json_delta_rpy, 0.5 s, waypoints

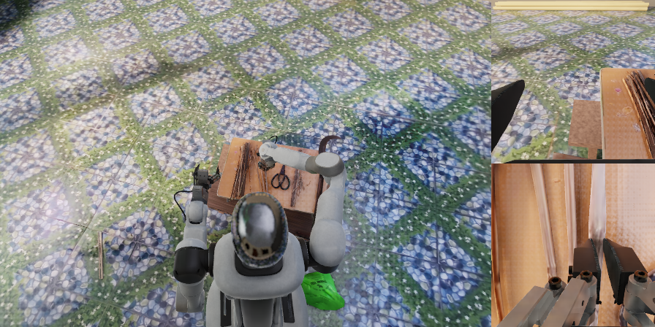R 590 -94 24, 17 1 -99, 3 -100 0, 11. L 539 212 210, 96 -14 -25, -15 -99 -1, 98. Camera -176 27 1479, 49 0 -87, -5 -100 -2

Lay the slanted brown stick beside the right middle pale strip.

{"right": {"position": {"x": 5.0, "y": 0.8, "z": -9.8}, "rotation": {"roll": 0.0, "pitch": -0.4, "yaw": -0.1}, "grip": 0.23}}
